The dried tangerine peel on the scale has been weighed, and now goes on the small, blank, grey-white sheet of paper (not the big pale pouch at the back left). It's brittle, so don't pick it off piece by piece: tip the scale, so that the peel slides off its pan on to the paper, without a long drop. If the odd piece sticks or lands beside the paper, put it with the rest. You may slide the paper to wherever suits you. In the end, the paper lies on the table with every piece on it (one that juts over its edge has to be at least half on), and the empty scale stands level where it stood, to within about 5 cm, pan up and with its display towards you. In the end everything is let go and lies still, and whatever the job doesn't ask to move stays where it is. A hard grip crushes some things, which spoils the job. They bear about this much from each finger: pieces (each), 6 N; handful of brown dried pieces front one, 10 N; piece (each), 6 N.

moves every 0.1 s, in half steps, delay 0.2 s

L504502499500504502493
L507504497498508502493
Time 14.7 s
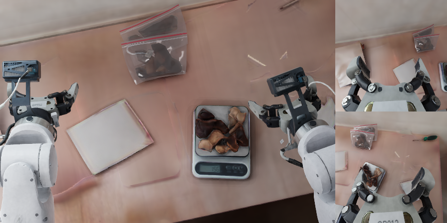C573 R557783350470556578593498537126e594781232 L436774350497557582600497506126e440766225

L523510489495526505487
L534516483492540508491
L538524478489552514487
L544528475488560516492
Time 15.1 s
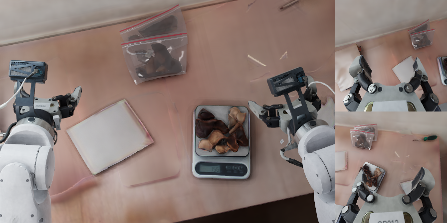C573 R557783350470556578593498537126e594781232 L441775348510559580599500488113e437765225

L544532475488564516488
L544536475486564515491
L540542476486562515487
L542544478488562516491
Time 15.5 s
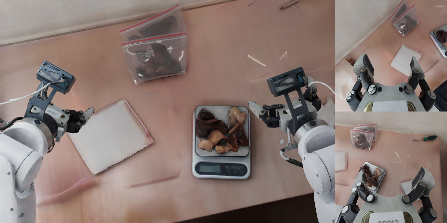C573 R557783350470556578593498537126e594781232 L452782342537568564583507445099e429760227

L540554478488560516487
L542560478486560515491e466448554
L541576480487554513488e433408561
L531590478488550516492
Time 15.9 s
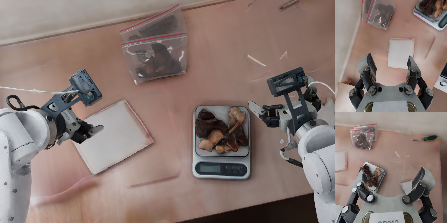C573 R557783350470556578593498537126e594781232 L461790338552575542555509417085e424754235

L516608475490536516495
L511612478493524513500e507470544
L505578485494510507500
L504542493
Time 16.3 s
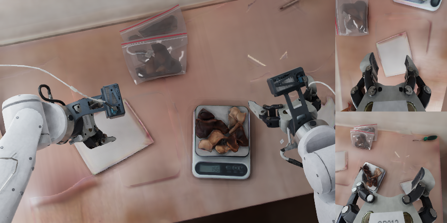C573 R557783350470556578593498537126e594781232 L468806335556580522527507404076e416740245

L500514502
L500506500e497490505
Le495488505
L494502499
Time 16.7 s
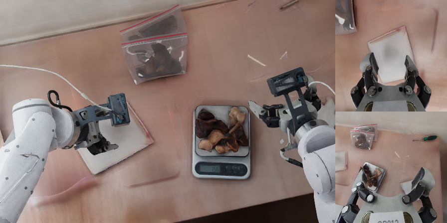C573 R557783350470556578593498537126e594781232 L470814333555581519525506403076e418740248

L496500501
hold
hold
hold
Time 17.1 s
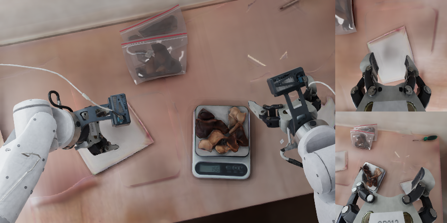C573 R557783350470556578593498537126e594781232 L469814333555582519524506403076e418739249

R500500498497500503488 L496512499
R501502496495500505488 L497524497
R504506491486498517480 L497534497
R503508484478496528486 L501538494e505490515
R512512482471498537479 L499532496e500484516
R511512480466498542486 L495526495
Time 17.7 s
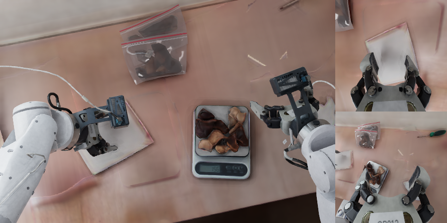C573 R556784347462559571591513538104e594781233 L469819333555581519525506403076e418739249

R513516480464498541480e522496519 L502512500500496502500
R510516482464500543486e537494518 L508510502500490502500
R513524480462498541479 L524508501500472502500e491502486
R509524479462496541486 L539508500498456500500e489512475
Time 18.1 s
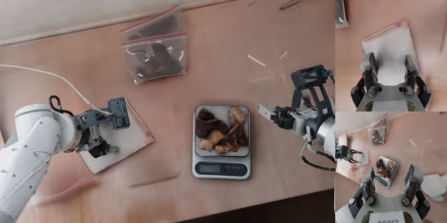C573 R556786342443560557582545534083e594781235 L469821334555581520527506404076e418738250

R506524483464498543480e528494512 L549510492498448502500
R502526482463498545487e535492508 L555510494498440500500
R504542480463496539480 L555510490497436497500
R498546479463496539486 L555510490497436495500
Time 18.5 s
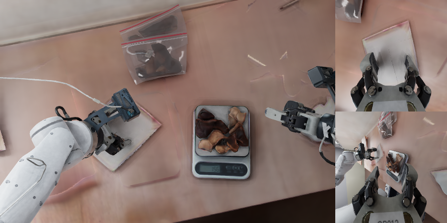C573 R556791338422549538559579519056e598780238 L474821338540581542564508424076e418742246

R488548487472498533491e516496503 L558512488497438495500
R484554490480500524500e525494499 L557512490497438497500
R486548489488498510500 L557510490497442497500
R490530492493498503500 L557510490497448497500
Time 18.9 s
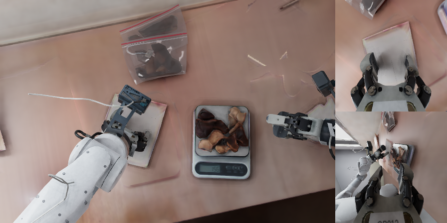C573 R555798335412538529540591504042e601779240 L481821340520581556590507458076e423749244

R496510499e531490499 L543502489497468497500
Re542486497 L529494490497484497500e533518501
R501506494 L509494496498494500500e515510495
R497504493 L509496498
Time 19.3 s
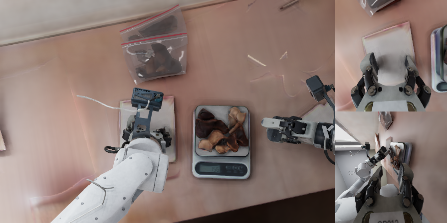C573 R554803335411536527538593501042e605778239 L489821339502581558599507488075e434755246

L504498499
hold
hold
hold
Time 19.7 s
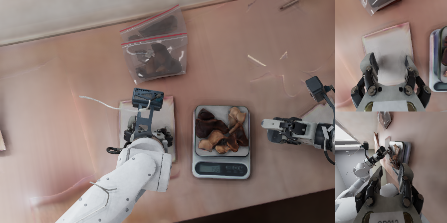C573 R553803334411536526538593501042e608777239 L490820338502582558599506489075e436756245

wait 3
L500506500
L500512500
R500504500e529488498 L502514500
R498508500e535486499 L502514498
R493524494 L517512498500504502500
R486530497 L530512494498510502500
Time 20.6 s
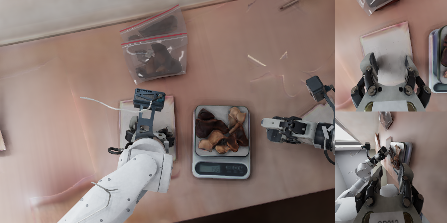C573 R553804334411536527538593501042e610776239 L491821339502581559599505488075e437756245

R484536500 L543512491496514499500
R479538502e505498507 L546512487496514499500
R477534501e507496508 L539512488496510501500
R478532499 L531512488498508502500
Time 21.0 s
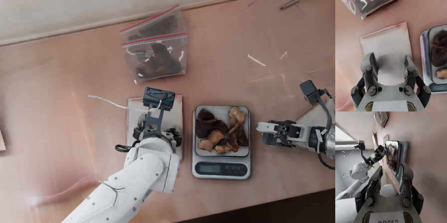C573 R551809334411536527538593501042e611776239 L496821340506581559598506482075e439757246

R477518501 L515504489
R479508504 L504496491
R481496504 L490458492
R485490505 L474420496
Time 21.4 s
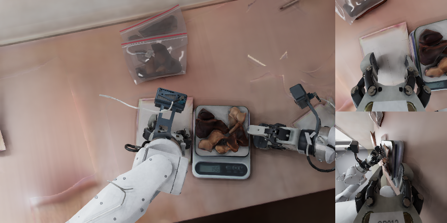C573 R546815333411537526538593500042e610776240 L502821338509581558597506478075e439756248

R483486502 L445394500
R483482502 L419392495e427470480
R485478503 L405416494e428474466
R487476501 L409436494
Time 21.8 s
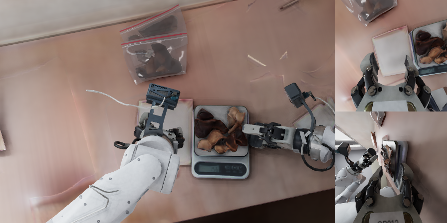C573 R543813334411537526538592500042e609776241 L492804336508582556597506477075e430751247

R485470501 L436468492
R484466500 L462482498
R479462502501500494500 L489496495
R477462503502500490500 L494498499
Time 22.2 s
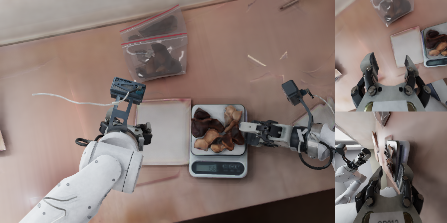C573 R541808334411537526538592500042e610776240 L479795335508581558597506477075e420747242

R475464501503500486500
R475468503501500484500
R477472503501498484500
R479476504503498484500
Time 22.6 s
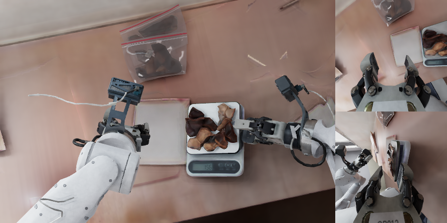C573 R537802334415546527547588499042e610776241 L479795335508581558597506478075e420747241

R481480504503498486500
R481482502503498486500
R483484502501500486500
R483482502501500486500
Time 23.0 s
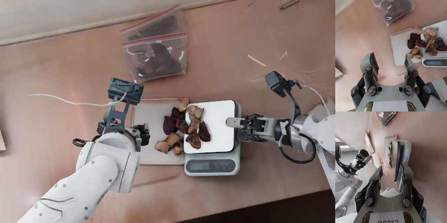C573 R533800334421555526557582500042e611775245 L479795335508581558597506478075e420747241

R481482504501498484500
R479482504501498484500
R475482503502498480500
R471482502501498476500
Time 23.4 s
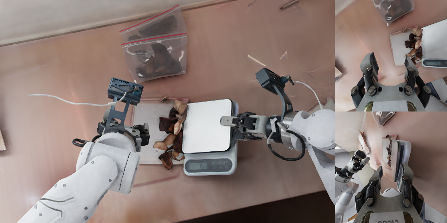C573 R530798334427564526566575499042e611774250 L479795335508581557597506478075e420747241

R463478502502498472500
R459476501501498467500
R459476501501496469500
R461480502502496472500
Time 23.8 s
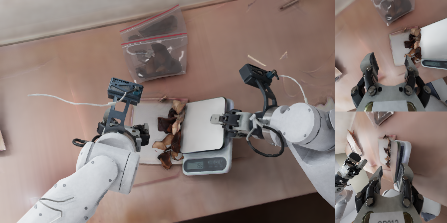C573 R525795335443578526580560497042e610771260 L479795335508581557597506478075e420747241

R477488503501496484500
R489492502
hold
hold
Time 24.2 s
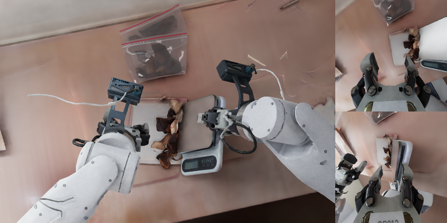C573 R520793334452584525587550499042e607767271 L479795335508581557597506478075e420747241

hold
hold
hold
hold
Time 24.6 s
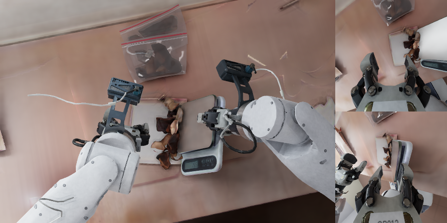C573 R520793334452584525587550499042e607767271 L479795335508581557597506478075e420747241

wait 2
R508502502500500500486
R516504501500500500486
R520510500500502500471
R521514498500502500479
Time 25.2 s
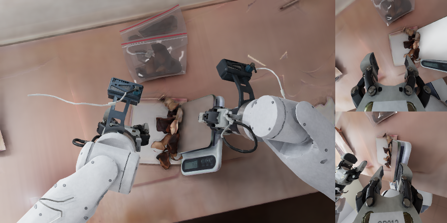C573 R522793335452584525587550500030e608767271 L479795335508581557597506478075e420747241

R515512497500500502479
R511508498499500504490
R515506497500500508494
R521506498501502513494
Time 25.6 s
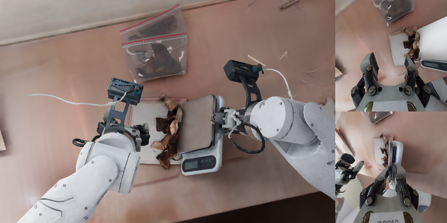C573 R524795335451583525586551500007e610768267 L479795335508581557597506478075e420747241

R537510498500502520494
R551514499500502527494
R566524500500504537494
R570532499499504543494
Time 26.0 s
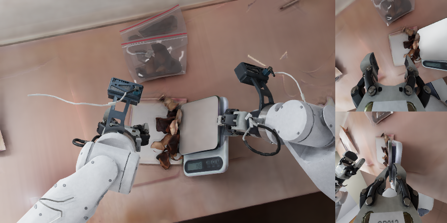C573 R530796334439575525578563502006e613770258 L479795335508581557597506478075e420747241

R570548499498506549494
R566556500499506551494
R553562499497506542514
R543560499495504532500
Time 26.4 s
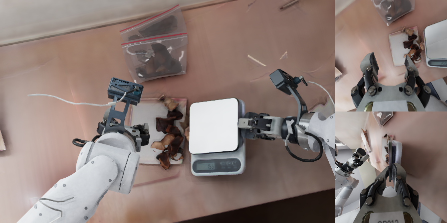C573 R540800334419553526555583503006e615773244 L479795335508581557597506478075e420747241

R527548500496502518507
R520542500496502507500
R510524502
R508520502
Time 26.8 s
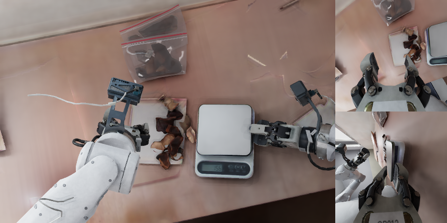C573 R547812334411537526538592501017e612775240 L479795335508581557597506478075e420747241

R506518501
R504518499
R502512500e509496504
R500504500e510496502
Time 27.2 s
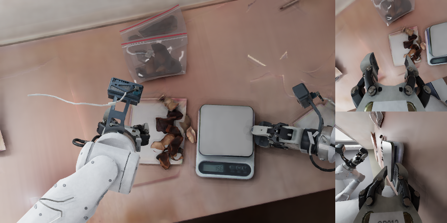C573 R549815334411536527537593500016e612775241 L479795335508581557597506478075e420747241

hold
hold
R508502500
R516500500
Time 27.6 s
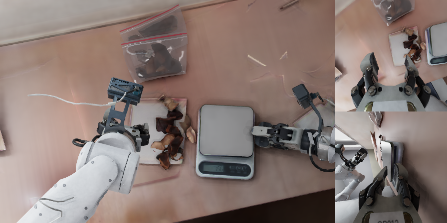C573 R549816334411536527537593501016e613774241 L479795335508581557597506478075e420747241

R527490498500500500510
R531480497500500500510
R537462498500500498523
R539448498500500498518
R537434498500502500529
